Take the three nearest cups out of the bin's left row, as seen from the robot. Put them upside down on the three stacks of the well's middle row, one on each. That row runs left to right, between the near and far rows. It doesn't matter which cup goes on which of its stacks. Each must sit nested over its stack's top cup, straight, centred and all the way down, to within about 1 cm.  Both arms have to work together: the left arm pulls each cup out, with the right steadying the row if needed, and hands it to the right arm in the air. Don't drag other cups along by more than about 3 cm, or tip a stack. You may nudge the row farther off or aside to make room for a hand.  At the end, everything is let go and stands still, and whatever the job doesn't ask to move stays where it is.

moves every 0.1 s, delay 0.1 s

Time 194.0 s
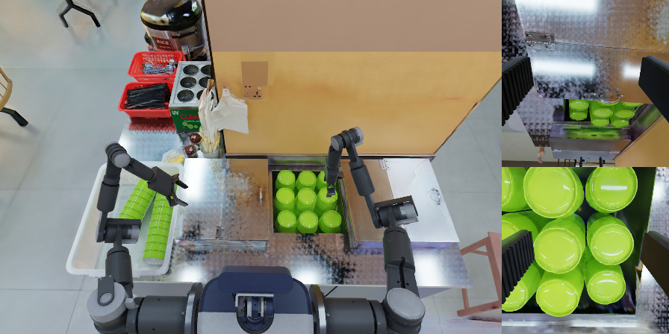C558 R584798407509600499498499400074e616758355 L429779389547588503491501600074e359766346

R510495500
R502499500
hold
hold
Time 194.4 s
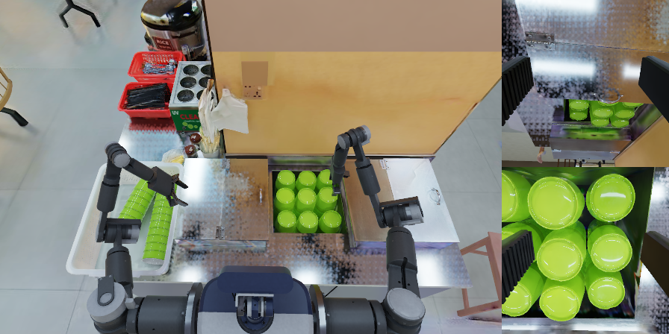C558 R587797406510600499498499400074e619757354 L429779389547588503491501600074e359766346

hold
hold
hold
hold
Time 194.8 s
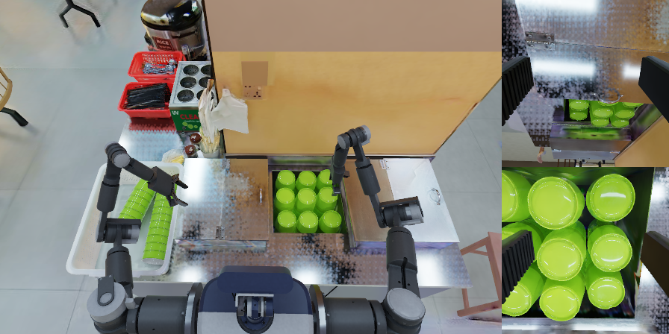C558 R587797406510600499498499400074e619757354 L429779389547588503491501600074e359766346

hold
hold
hold
hold
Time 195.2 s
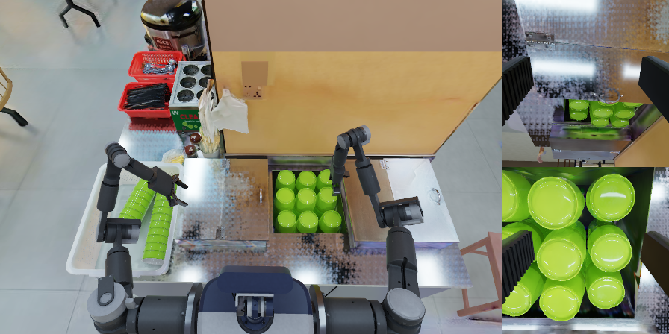C558 R587797406510600499498499400074e619757354 L429779389547588503491501600074e359766346

hold
hold
hold
hold
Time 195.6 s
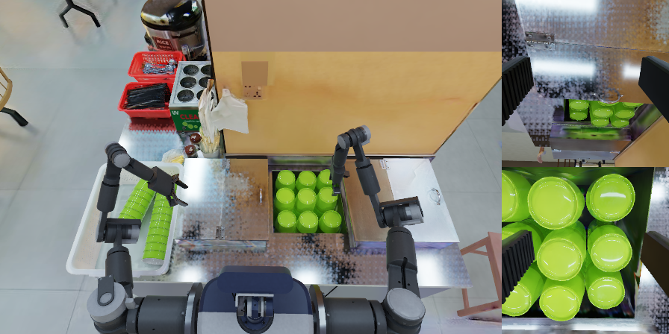C558 R587797406510600499498499400074e619757354 L429779389547588503491501600074e359766346

done
